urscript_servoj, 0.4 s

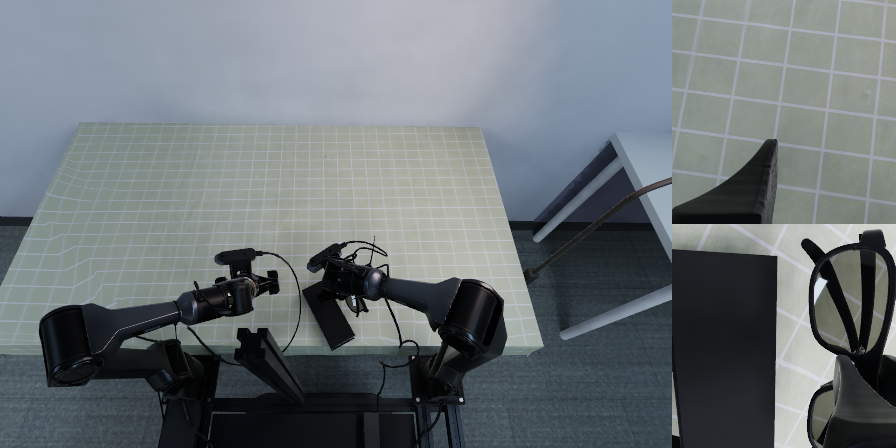R joints 61 90 -55 -21 58 41, 195 -87 89, 25 -14 -96, 48 -84 25, 18. L joints -60 74 -37 35 53 -89, 198 157 102, 46 9 -89, 16 -99 -2, 91. Camera -122 -40 957, 50 -2 -87, 0 -100 2
servoj([1.0568, 1.5625, -0.9649, -0.3607, 1.0125, 0.7197]) # right
rq_move(210) # right
servoj([-1.0403, 1.2940, -0.6448, 0.6183, 0.9214, -1.5585]) # left
rq_move(22) # left

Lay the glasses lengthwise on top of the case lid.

servoj([1.2558, 1.6286, -1.0502, -0.3554, 1.0963, 0.9277]) # right
rq_move(219) # right
rq_move(19) # left
